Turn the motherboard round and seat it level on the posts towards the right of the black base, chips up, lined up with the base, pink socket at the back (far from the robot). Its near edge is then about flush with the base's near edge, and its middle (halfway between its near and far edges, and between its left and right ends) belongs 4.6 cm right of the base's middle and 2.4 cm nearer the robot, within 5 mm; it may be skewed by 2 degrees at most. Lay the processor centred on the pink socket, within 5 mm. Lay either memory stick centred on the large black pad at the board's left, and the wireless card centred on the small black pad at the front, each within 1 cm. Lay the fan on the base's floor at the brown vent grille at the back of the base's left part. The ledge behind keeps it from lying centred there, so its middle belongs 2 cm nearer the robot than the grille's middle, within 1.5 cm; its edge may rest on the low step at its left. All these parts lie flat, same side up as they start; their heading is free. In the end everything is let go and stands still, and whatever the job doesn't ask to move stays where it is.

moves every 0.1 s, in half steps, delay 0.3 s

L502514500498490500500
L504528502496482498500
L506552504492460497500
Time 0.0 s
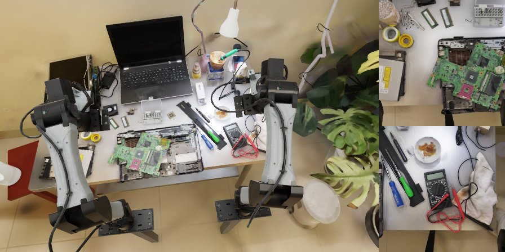C559 R549667368495589545599499514098 L414667352495589544599500512098

L508566503492444495500
L510586501489424491495
L508594499489412489495
L506598500491404485494
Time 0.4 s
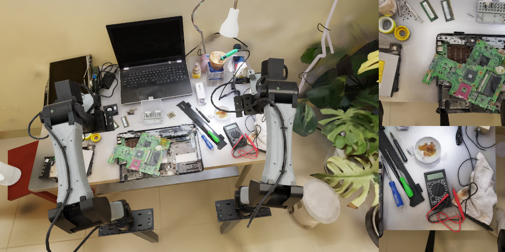C559 R549667368495589545599499514098 L416675353494592539598498520098

L506602504491400481500
L509608507492402476500
L513608507494404472500
L512598505498412472500
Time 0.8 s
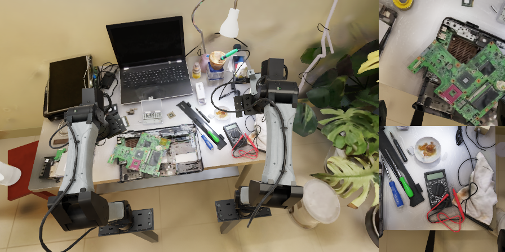C559 R549667368495589545599499514098 L420692353488596526583495555092

L516592505500420472500
L514582505502440478500
L510576503501456482500
L506558500499474488500
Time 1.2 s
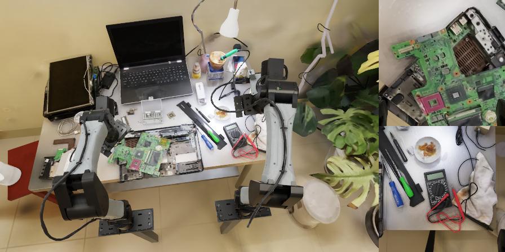C559 R549667368495589545599499514098 L421710355490598517550490586091

L504544500499484492500
L500524500500492496500
L498512500
L498504502
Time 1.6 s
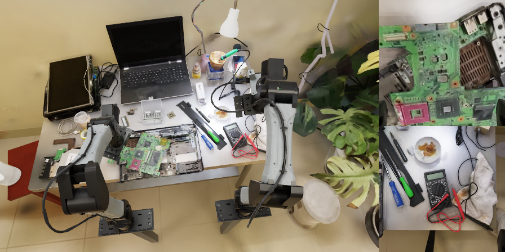C559 R549667368495589545599499514098 L423722355495599516531486594091

L496502502
L496502502
L496502502
hold
hold
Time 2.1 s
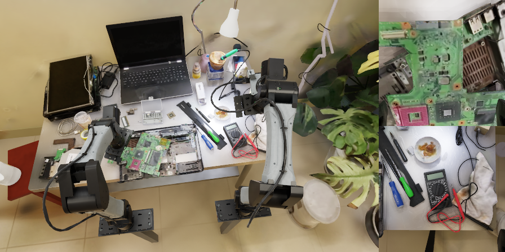C559 R549667368495589545599499514098 L424724355495599516529486595091

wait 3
L500516502496500500494
L502534504492500499494
L502550502488500499500
L502554498486500499500
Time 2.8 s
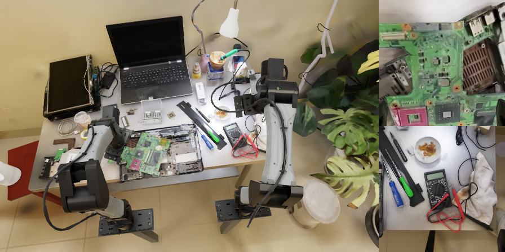C559 R549667368495589545599499514098 L423724355495599516528486595090

L502546498488500499500
L500538498490500499500
L500526498494500498500
L502520498
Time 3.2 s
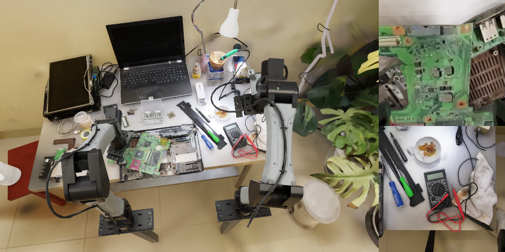C559 R549667368495589545599499514098 L423732356496599510527492596086

L502512498496500500500
L500508498
L500504500
hold
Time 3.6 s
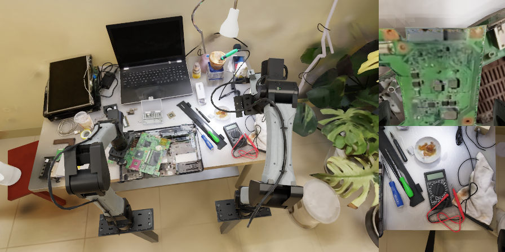C559 R549667368495589545599499514098 L423737356497600506527495596086

hold
hold
L500498502500500500460
L500498502500500500460
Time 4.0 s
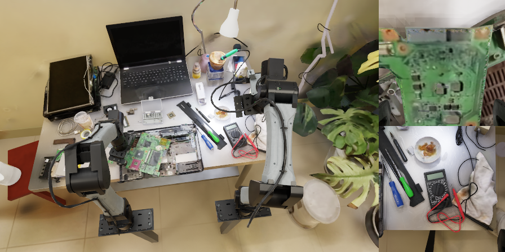C559 R549667368495589545599499514098 L423738356497600505527496596086

L500498502500500500460
L500498500500502500460
L500498502500502500460
L500498502500500500460
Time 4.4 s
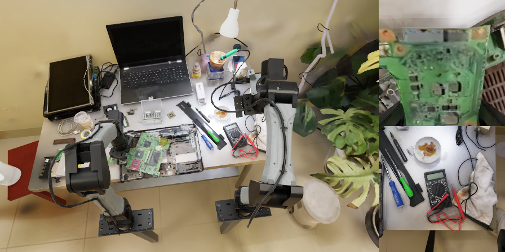C559 R549667368495589545599499514098 L423738356497600505527496596060

L500494502
L500488504
L500462504502502500490
L502436506
L523430516506532500490
L542428531512560499490
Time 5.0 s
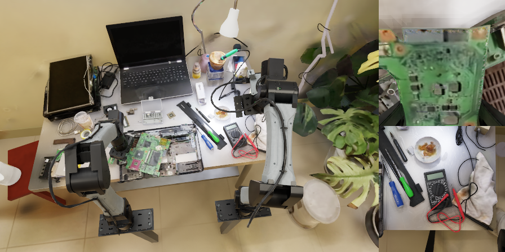C559 R549667368495589545599499514098 L423737355497600504526497596060

L562446532512584499490
L572462527510598497490
L576470523508602497490
L576474521506606496490
